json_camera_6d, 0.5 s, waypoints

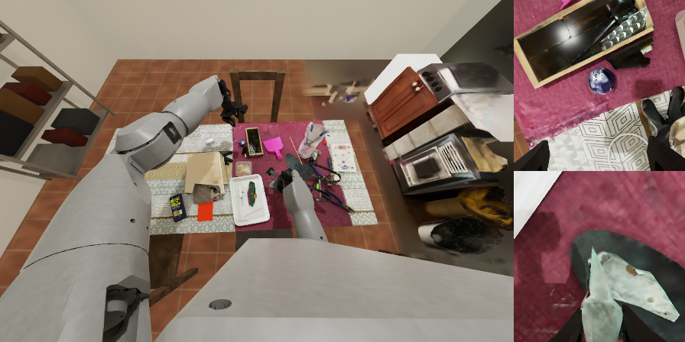R 129 84 866, -12 26 96, 64 -72 28, 26. L -124 -292 837, 26 43 87, -30 89 -35, 65. Base. Head 0 68. Camera 904, 0 -38 -93
{"right": {"position": [0.129, 0.084, 0.866], "rotation": [-0.761, -0.645, 0.078, 0.637, -0.719, 0.279], "gripper": 0.026}, "left": {"position": [-0.124, -0.292, 0.837], "rotation": [0.919, 0.170, -0.357, -0.300, 0.889, -0.347], "gripper": 0.065}, "base": [0.000, 0.000, 0.000], "head": [0.000, 1.183]}

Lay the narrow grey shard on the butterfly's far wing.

{"right": {"position": [0.234, -0.051, 0.920], "rotation": [-0.707, -0.700, 0.098, 0.697, -0.668, 0.259], "gripper": 0.020}, "left": {"position": [-0.124, -0.292, 0.837], "rotation": [0.919, 0.170, -0.357, -0.300, 0.889, -0.347], "gripper": 0.066}, "base": [0.000, 0.000, 0.000], "head": [0.000, 1.183]}
